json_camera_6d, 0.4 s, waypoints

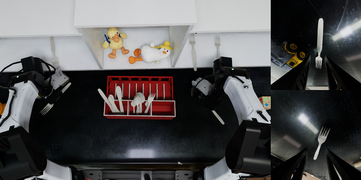R 314 54 809, 7 39 92, 69 -68 24, 42. L -358 16 825, -10 17 98, 77 63 -3, 35. Camera 848, -2 -27 -96
{"right": {"position": [0.314, 0.054, 0.809], "rotation": [-0.724, -0.614, 0.315, 0.687, -0.684, 0.244], "gripper": 0.042}, "left": {"position": [-0.358, 0.016, 0.825], "rotation": [0.624, -0.756, 0.198, 0.775, 0.632, -0.029], "gripper": 0.035}}

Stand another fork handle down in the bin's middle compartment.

{"right": {"position": [0.313, 0.042, 0.808], "rotation": [-0.673, -0.639, 0.372, 0.727, -0.663, 0.176], "gripper": 0.043}, "left": {"position": [-0.358, 0.016, 0.825], "rotation": [0.624, -0.756, 0.198, 0.775, 0.632, -0.029], "gripper": 0.036}}
